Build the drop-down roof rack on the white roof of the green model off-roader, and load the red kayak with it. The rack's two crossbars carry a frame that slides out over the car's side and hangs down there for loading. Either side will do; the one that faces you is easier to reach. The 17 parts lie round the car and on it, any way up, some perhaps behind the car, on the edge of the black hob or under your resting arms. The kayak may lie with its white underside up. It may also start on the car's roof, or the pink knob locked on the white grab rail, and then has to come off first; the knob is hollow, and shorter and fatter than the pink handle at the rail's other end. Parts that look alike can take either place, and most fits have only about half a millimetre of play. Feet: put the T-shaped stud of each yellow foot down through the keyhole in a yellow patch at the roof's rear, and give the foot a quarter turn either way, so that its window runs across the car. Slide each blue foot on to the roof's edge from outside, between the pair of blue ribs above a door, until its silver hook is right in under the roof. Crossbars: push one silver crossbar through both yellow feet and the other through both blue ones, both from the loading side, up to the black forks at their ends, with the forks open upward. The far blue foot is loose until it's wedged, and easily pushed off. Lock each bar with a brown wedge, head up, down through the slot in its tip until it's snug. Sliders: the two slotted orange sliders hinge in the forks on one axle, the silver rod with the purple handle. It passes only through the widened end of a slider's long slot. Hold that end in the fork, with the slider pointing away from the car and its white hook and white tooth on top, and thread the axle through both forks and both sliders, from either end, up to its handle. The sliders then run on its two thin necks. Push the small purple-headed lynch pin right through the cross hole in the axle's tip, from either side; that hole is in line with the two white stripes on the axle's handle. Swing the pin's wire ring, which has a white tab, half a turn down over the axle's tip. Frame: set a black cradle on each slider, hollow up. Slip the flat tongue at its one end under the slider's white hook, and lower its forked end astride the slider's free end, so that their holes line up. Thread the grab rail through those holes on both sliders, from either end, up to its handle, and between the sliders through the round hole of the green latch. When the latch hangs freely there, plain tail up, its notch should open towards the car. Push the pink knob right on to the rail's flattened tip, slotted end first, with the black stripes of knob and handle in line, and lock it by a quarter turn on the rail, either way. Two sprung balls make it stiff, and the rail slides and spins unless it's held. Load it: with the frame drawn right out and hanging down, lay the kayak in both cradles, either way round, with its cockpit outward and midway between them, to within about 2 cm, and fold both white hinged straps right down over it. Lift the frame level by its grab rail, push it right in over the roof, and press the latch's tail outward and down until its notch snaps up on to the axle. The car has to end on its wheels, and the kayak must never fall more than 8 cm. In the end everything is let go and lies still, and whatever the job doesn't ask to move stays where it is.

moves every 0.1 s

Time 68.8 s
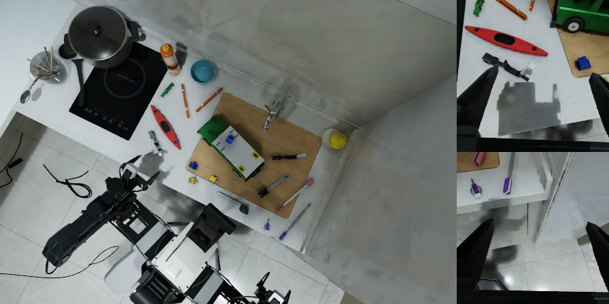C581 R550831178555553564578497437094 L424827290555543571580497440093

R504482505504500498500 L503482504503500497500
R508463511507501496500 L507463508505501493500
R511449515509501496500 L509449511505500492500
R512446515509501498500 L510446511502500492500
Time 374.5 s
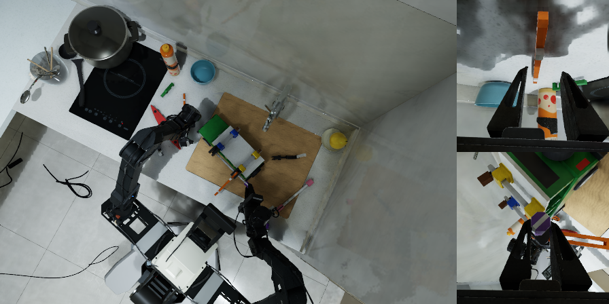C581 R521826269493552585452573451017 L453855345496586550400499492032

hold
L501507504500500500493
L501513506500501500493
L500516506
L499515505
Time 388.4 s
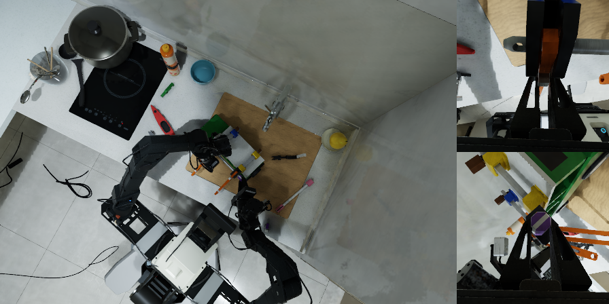C581 R515826275494552585451573452016 L479833295499600499570500429008

R495501505
R495502505
R495502505
R495502504
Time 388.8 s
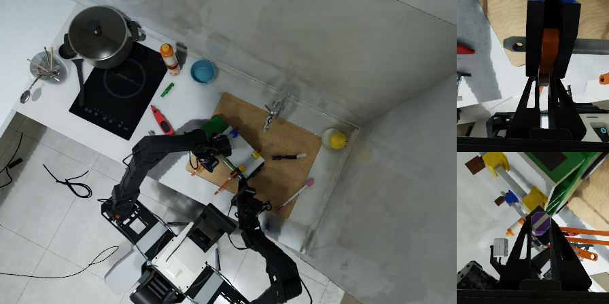C581 R515826275494553585451572451016 L479833295499600499570500429008

R495502504
R495502504
R495502505
R495502505
R495502504
R495502504
R495502505
R495502504
R495502504
R495502504
R497501503
R498500502501499500490
R499499500
R500499499
R499499501
R498498503501500500490
R496498503
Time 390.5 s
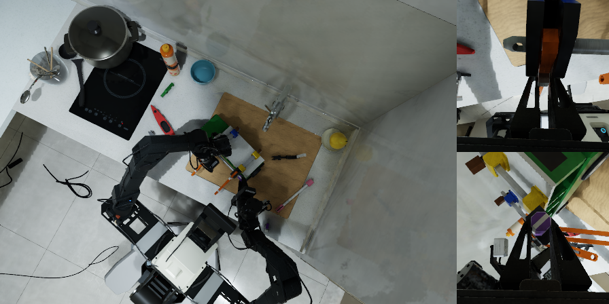C581 R515826275494553585451573451016 L479833295499600499570500429008

R496500504
R495499505
R493500506
R493500506
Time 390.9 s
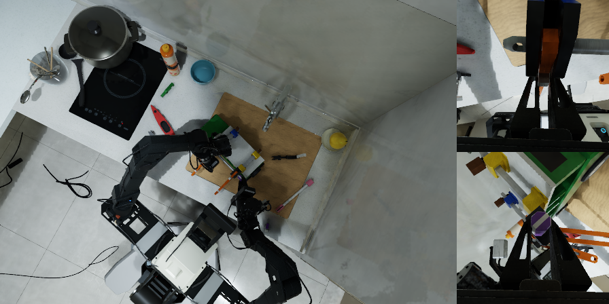C581 R515826275496554584452573451016 L479833295499600499570500429008

R493500506
R494500506
R494500506
R494500506
R493499506501498502490
R494500506
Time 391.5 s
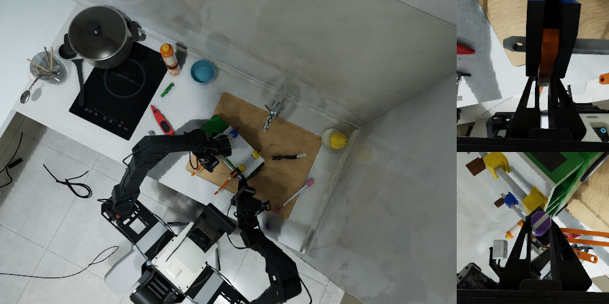C581 R515826275496554584452572451016 L479833295499600499570500429008

R494500506502498502490
R494500506502498502490
R493500506502498502490
R493499506502498502490
R493500506502498502490
R494500506502498502490
R496499504502498501490
R498499502502498501490
R500499501503498501490
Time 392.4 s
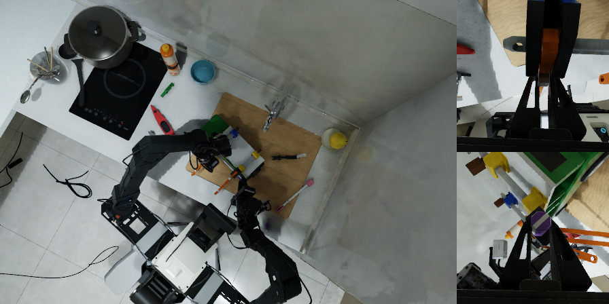C581 R515826275496554584452573451016 L479833295499600499570499429008

R501498499502498501490
R503498497
R504498497
R504496498
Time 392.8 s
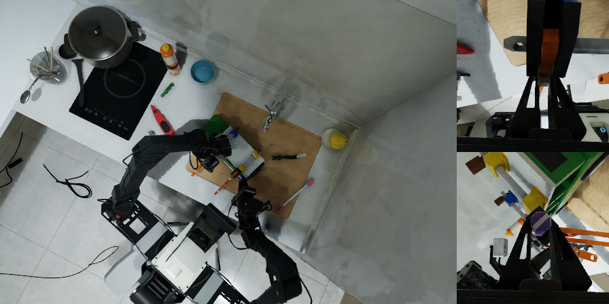C581 R515826275494553585452573451016 L479833295500600498570499429008

R503496499
R503496499
R503496499
R503496499
R502497499
R502497500
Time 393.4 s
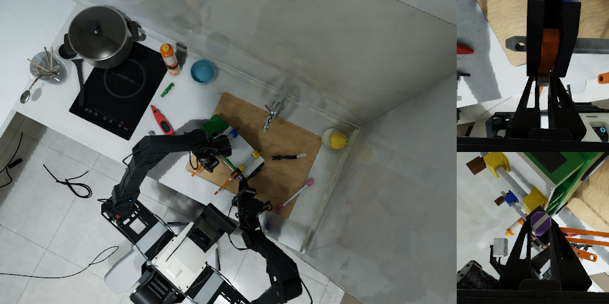C581 R515826275494553585452573451016 L479833295500600498570499429008

R501498500
R501498500
R501498500
R501498501
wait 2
R499500501499500502490
R497502502496500504490
R496502502493499506490
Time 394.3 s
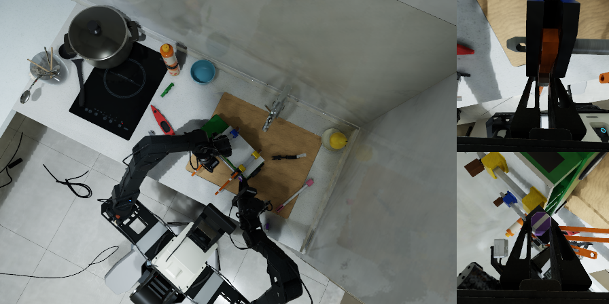C581 R515826274493554584450571450016 L479833295500600499570499429008

R496502503492499508490
R496501503493499506490
R496501503495499504490
R495501503501499499490
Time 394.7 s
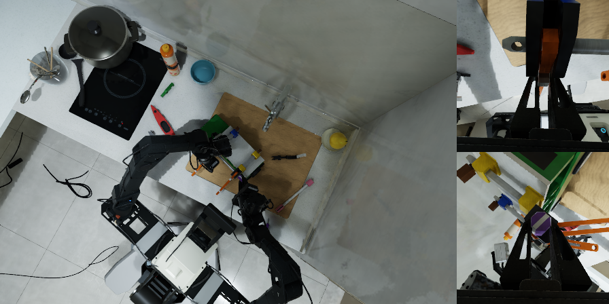C581 R515825275488561579445562444016 L479833295500600499570499429008

R494501503506499494490
R494502503508499491490
R494503503508499491490
R495503502505500495490
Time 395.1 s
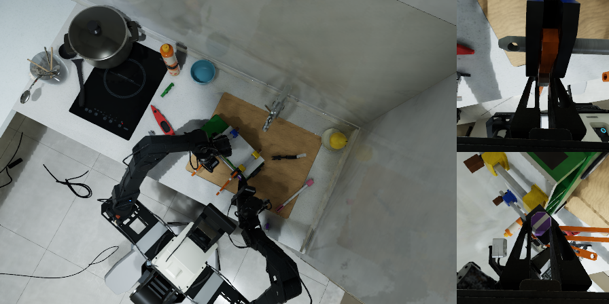C581 R515825275494554584452572450016 L479833295499600499570499429008

R496503502
R497503501
R497503501
R497502501
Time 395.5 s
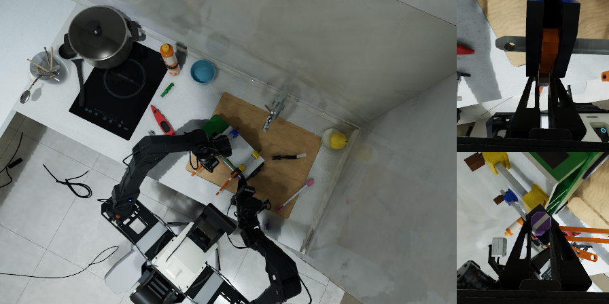C581 R514825276494553585453573451016 L479833295499600499570499429008

R497502501
R497502501
R498502501
R498502500
R498502500
R498502500
R498502501
R498502500
R498502500
R499500500
R501499500501500500490
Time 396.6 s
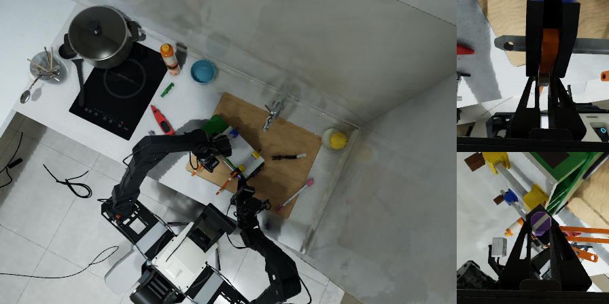C581 R514825276495553585453573451016 L479833295499600499570499429008

R500500500506500495490 L501501502504501496493
R500501500510500489490 L503503503508501491493
R499501500512500488490 L502503503510500490493
R500501500512500488490 L502502503510500489493
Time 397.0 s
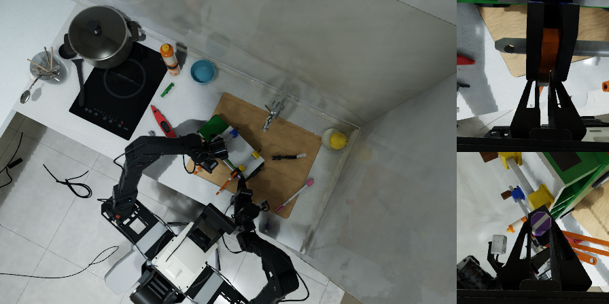C581 R514825276502541591465585462016 L480835296509599508570500429008

R500502500512500488490 L501500502506500493514
R501502500513500488490 L500498501502499497513
R500502500507500493490 L500499501501500499509
hold
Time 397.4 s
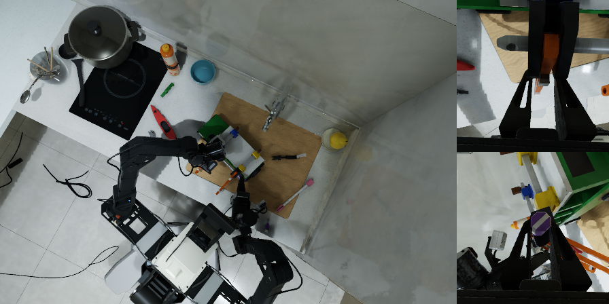C581 R514825276506528596476593474016 L480835296513598512570499429019

hold
hold
hold
R500500500500500500515 L499488499
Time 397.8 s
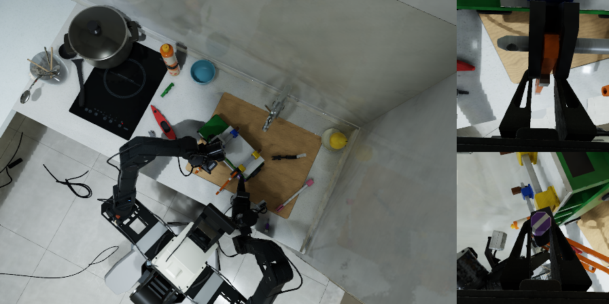C581 R514825276506528596476593474017 L480834296513598512570499428019

R500500501500500500515 L497478497500499500500
R500497492500500500511 L489471503500495498500
R501492482 L481471509500493497500
R500492482 L482477510500494497500
